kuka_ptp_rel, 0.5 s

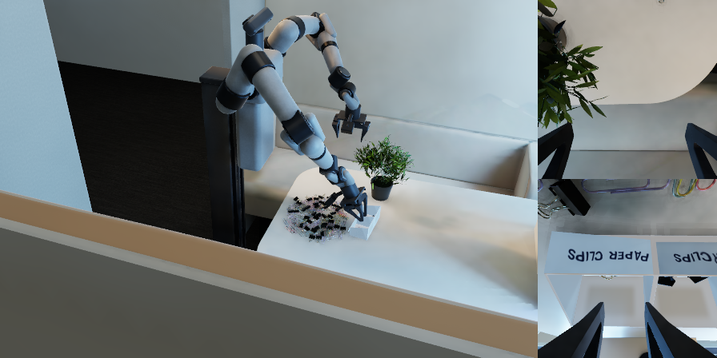R joints -60 23 -108 -87 -61 20 -47, 458 -67 59, 51 -9 -86, 14 99 -2, 32. L joints -53 74 -75 -141 -8 59 -58, 341 192 224, -2 2 -100, -100 -3 2, 89. Torso joints 680. Base. Camera 645 -1594 1248, -28 78 -56, 94 33 0

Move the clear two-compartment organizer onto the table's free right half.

R: PTP_REL {A1 -0.67, A2 0.17, A3 1.09, A4 -0.35, A5 0.94, A6 -1.71, A7 0.50}
R: GRIP(32.6)
